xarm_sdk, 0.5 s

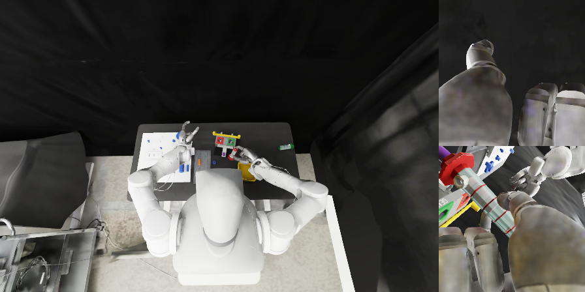R 443 -96 146, 16 87 -46, -97 23 11, 21, tips -39 -81 196, -38 -109 196, -19 -77 100, 0 -79 94, 19 -84 81. L 618 163 191, 66 -75 -7, 65 61 -46, 95, tips -58 48 199, -60 159 197, -17 76 101, 2 78 95, 22 81 85. Camera 48 -4 1268, 37 0 -93, -1 -100 -1
right.set_servo_cartesian([442.8, -96.1, 145.8, 166.7, 61.9, -115.4])
right.set_gripper_position(191)
right.move_thumb(-39.0, -80.7, 196.1)
right.move_index(-37.7, -108.7, 195.7)
right.move_middle(-18.9, -76.7, 99.8)
right.move_ring(-0.2, -79.0, 93.9)
right.move_little(19.3, -84.2, 81.2)
left.set_servo_cartesian([618.0, 163.1, 191.4, -98.4, 62.4, -146.1])
left.set_gripper_position(850)
left.move_thumb(-57.8, 47.8, 198.7)
left.move_index(-60.4, 159.0, 196.7)
left.move_middle(-16.5, 76.2, 101.3)
left.move_ring(1.9, 78.1, 94.8)
left.move_little(21.6, 80.9, 84.9)

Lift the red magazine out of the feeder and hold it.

right.set_servo_cartesian([363.1, -188.9, 146.0, 175.1, 56.9, -110.1])
right.set_gripper_position(0)
